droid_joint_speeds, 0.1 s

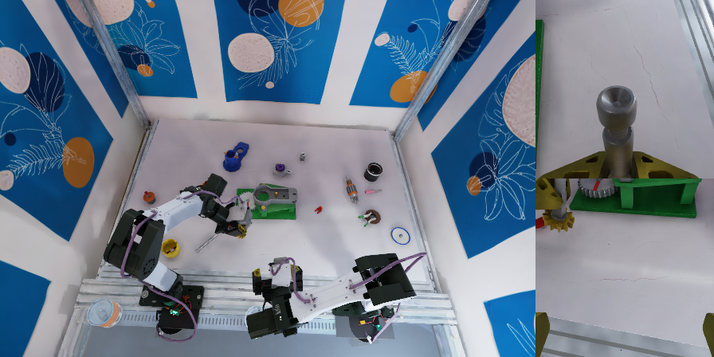R joints 105 97 57 -56 59 100, 68 -18 107, 83 18 -52, 18 -98 -5, 93. L joints -22 87 49 -39 46 66, 212 93 88, -14 -71 -69, -99 11 9, 12. Camera -165 18 991, 55 0 -84, 4 -100 3

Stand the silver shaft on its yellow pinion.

[0.01, -0.01, -0.04, 0.06, 0.04, -0.05, 0.00, -0.18, 0.10, -0.21, 0.82, 0.22, -0.36, 1.00]
